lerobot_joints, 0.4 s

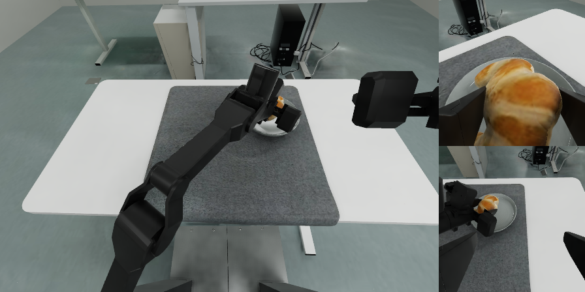R joints 1 80 106 -65 -1 1, 353 -245 288, 78 3 -62, 1 -100 -2, 86. L joints -35 139 130 -22 2 2, 553 -142 88, 68 -53 -51, -61 -79 -1, 61. Camera 134 4 482, 56 3 -83, 2 -100 -3
{"right_j1.pos": 0.6, "right_j2.pos": 79.5, "right_j3.pos": 105.7, "right_j4.pos": -64.8, "right_j5.pos": -1.0, "right_j6.pos": 0.8, "right_grip.pos": 100, "left_j1.pos": -34.9, "left_j2.pos": 139.3, "left_j3.pos": 130.4, "left_j4.pos": -21.7, "left_j5.pos": 2.3, "left_j6.pos": 2.0, "left_grip.pos": 71}

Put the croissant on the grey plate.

{"right_j1.pos": 0.6, "right_j2.pos": 79.5, "right_j3.pos": 105.7, "right_j4.pos": -64.8, "right_j5.pos": -1.0, "right_j6.pos": 0.8, "right_grip.pos": 100, "left_j1.pos": -35.1, "left_j2.pos": 140.3, "left_j3.pos": 130.2, "left_j4.pos": -21.2, "left_j5.pos": 2.0, "left_j6.pos": 2.2, "left_grip.pos": 64}
